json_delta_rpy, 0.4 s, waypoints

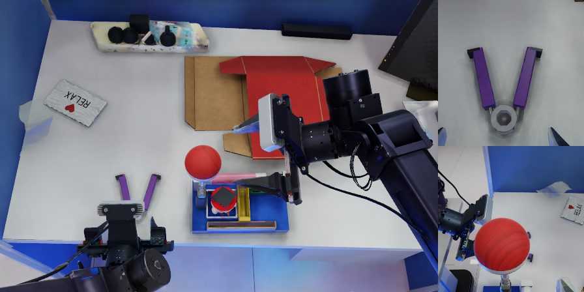R 269 -67 279, -1 91 -42, 100 1 -1, 84. L 224 130 51, 82 1 -57, 2 -100 1, 77. Camera 6 4 868, 43 -5 -90, -1 -100 5

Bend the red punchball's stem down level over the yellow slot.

{"right": {"position": {"x": -2.3, "y": 58.2, "z": -27.0}, "rotation": {"roll": -0.2, "pitch": -0.1, "yaw": 0.7}, "grip": 0.97}, "left": {"position": {"x": 49.6, "y": 0.1, "z": -34.9}, "rotation": {"roll": -0.3, "pitch": -0.3, "yaw": 0.1}, "grip": 0.88}}
